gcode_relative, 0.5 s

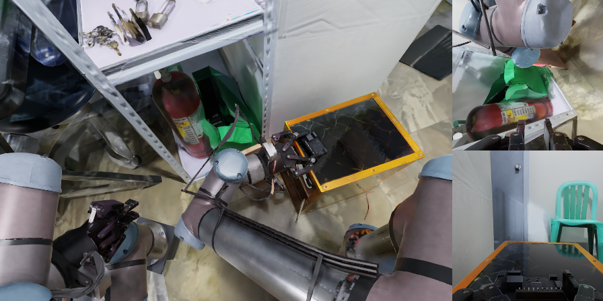R 395 -170 437, 61 -78 -13, -79 -62 0, 68. L 81 203 587, 70 -8 -71, -71 3 -71, 26. Camera 66 -81 1061, 37 22 -90, 26 -96 -13

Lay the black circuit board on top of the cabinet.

T1 G91 G1 X1.7 Y-1.6 Z-3.4 A0.0 B0.0 C0.0 S27.9
T2 G91 G1 X0.0 Y0.0 Z0.0 A0.0 B0.0 C0.0 S25.2
